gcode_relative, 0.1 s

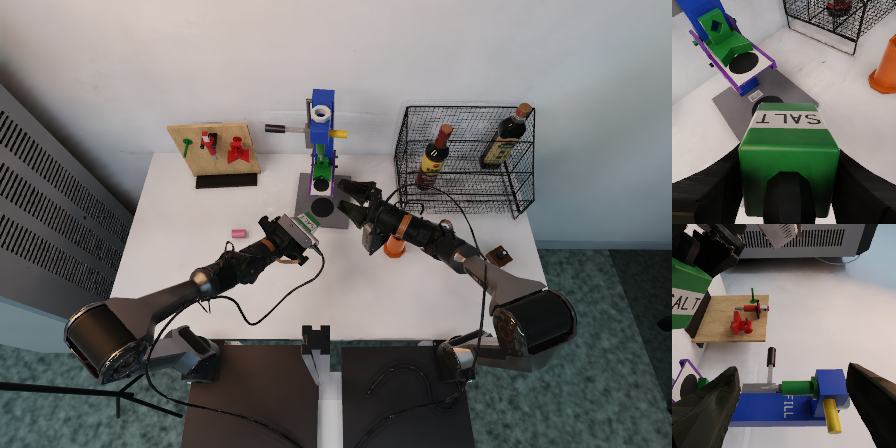R 303 -30 292, 50 87 0, -1 1 100, 80. L 281 74 167, 66 -46 -60, -68 -71 -20, 50. Camera -110 0 965, 46 -2 -89, 0 -100 2

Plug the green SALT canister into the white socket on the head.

T1 G91 G1 X0.0 Y0.0 Z0.0 A0.0 B0.0 C0.0 S79.9
T2 G91 G1 X2.2 Y-4.3 Z10.7 A-3.3 B-2.2 C1.3 S35.8
